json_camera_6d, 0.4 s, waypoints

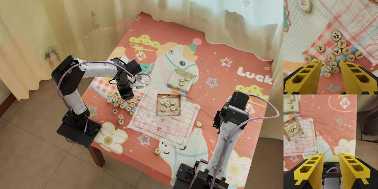R 341 130 1087, 15 24 96, 89 38 -24, 34. L -77 -6 1366, 12 44 89, 34 82 -45, 43. Camera 1223, 0 -52 -85
{"right": {"position": [0.341, 0.130, 1.087], "rotation": [0.424, -0.892, 0.157, 0.893, 0.383, -0.238], "gripper": 0.034}, "left": {"position": [-0.077, -0.006, 1.366], "rotation": [0.935, -0.351, 0.054, 0.336, 0.825, -0.455], "gripper": 0.043}}

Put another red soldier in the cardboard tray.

{"right": {"position": [0.341, 0.130, 1.087], "rotation": [0.424, -0.892, 0.158, 0.893, 0.383, -0.238], "gripper": 0.034}, "left": {"position": [-0.090, 0.019, 1.398], "rotation": [0.950, -0.258, 0.176, 0.312, 0.823, -0.475], "gripper": 0.044}}
